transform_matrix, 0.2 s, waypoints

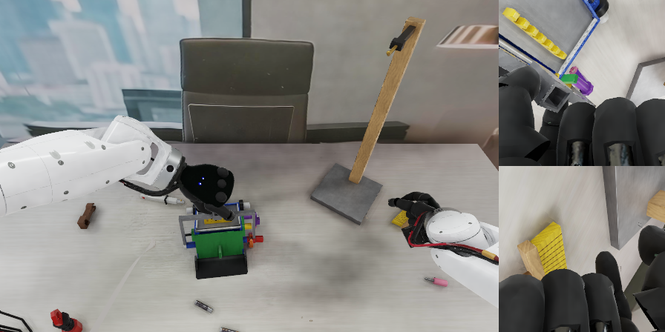R 550 -400 65, 70 62 -35, -34 72 60, 26, tips -18 -130 192, -9 -162 192, -19 -117 104, -8 -115 99, 5 -116 88. L 482 48 132, -1 0 -100, 10 -99 0, 16, tips -12 142 197, -10 162 189, -13 122 113, 1 121 103, 13 122 90. Camera 90 -16 695, 69 -1 -73, -2 -100 0
right matrix: -0.623 -0.344 0.702 0.550 0.301 0.723 0.622 -0.400 -0.722 0.599 -0.347 0.065; gripper: 0.026; thumb: -0.018 -0.130 0.192; index: -0.009 -0.162 0.192; middle: -0.019 -0.117 0.104; ring: -0.008 -0.115 0.099; little: 0.005 -0.116 0.088
left matrix: 0.995 0.103 -0.012 0.482 0.103 -0.995 0.004 0.048 -0.011 -0.005 -1.000 0.132; gripper: 0.016; thumb: -0.012 0.142 0.197; index: -0.010 0.162 0.189; middle: -0.013 0.122 0.113; ring: 0.001 0.121 0.103; little: 0.013 0.122 0.090

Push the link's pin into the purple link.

right matrix: -0.578 -0.445 0.684 0.527 0.135 0.774 0.618 -0.437 -0.805 0.449 -0.388 0.063; gripper: 0.029; ring: -0.009 -0.115 0.098
left matrix: 0.995 0.103 -0.011 0.482 0.103 -0.995 0.004 0.048 -0.011 -0.005 -1.000 0.132; gripper: 0.000; thumb: -0.013 0.143 0.197; index: -0.011 0.163 0.190
